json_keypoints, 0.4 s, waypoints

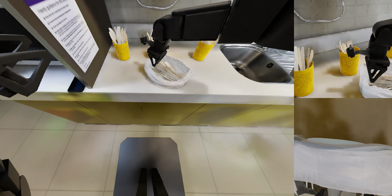R 626 -24 60, 7 8 -99, 79 -61 0, 29. L 395 266 266, 82 -57 4, -57 -82 0, 99. Base. Camera 218 26 363, 51 -1 -86, 0 -100 1
{"right": {"points": [617.8, -33.5, 179.3, 606.4, -8.8, 59.9, 645.2, -38.5, 60.1]}, "left": {"points": [296.5, 334.6, 262.0, 361.3, 217.5, 266.5, 428.9, 315.1, 266.3]}, "base": [0.0, 0.0, 0.000]}

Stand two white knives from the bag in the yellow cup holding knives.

{"right": {"points": [620.9, -31.8, 178.0, 609.9, -6.8, 58.6, 649.2, -36.9, 58.9]}, "left": {"points": [296.6, 334.7, 262.1, 361.4, 217.6, 266.5, 429.0, 315.2, 266.4]}}
